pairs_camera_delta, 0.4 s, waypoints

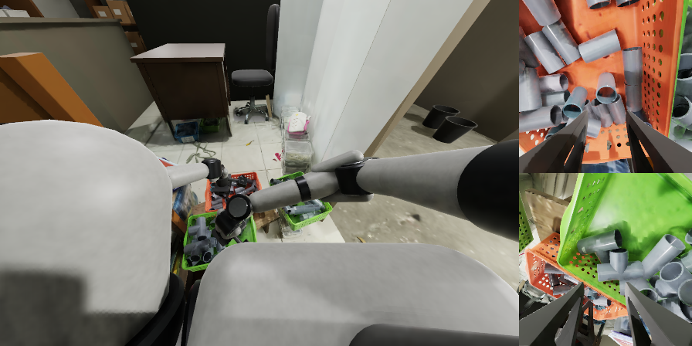R -100 209 565, 2 31 95, -72 66 -20, 45. L -165 102 716, 0 69 73, 1 73 -69, 42. Base. Camera 700, 1 -69 -72

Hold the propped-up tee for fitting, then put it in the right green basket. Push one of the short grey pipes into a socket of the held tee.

R: position x=-20 y=-1 z=+1 rotation rx=+1.1 ry=-1.2 rz=-1.3 grip=+1 | L: rotation rx=-0.1 ry=-0.1 rz=+0.0 grip=+1 | base forward=+0 left=+0 turn_left=+0.0
